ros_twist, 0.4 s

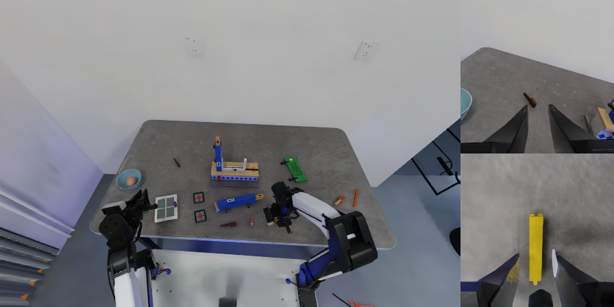R 229 -219 25, 0 0 -100, 97 25 0, 29. L 221 334 238, 98 6 -18, 11 -95 28, 19. Camera -105 -5 890, 64 3 -77, 5 -100 1

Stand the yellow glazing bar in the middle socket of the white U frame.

right_twist: {linear: {x: -0.001, y: -0.001, z: -0.023}, angular: {x: 0.00, y: 0.00, z: 0.00}}
right_gripper: {position: 0.030}
left_twist: {linear: {x: 0.000, y: 0.000, z: 0.000}, angular: {x: 0.00, y: 0.00, z: 0.00}}
left_gripper: {position: 0.019}
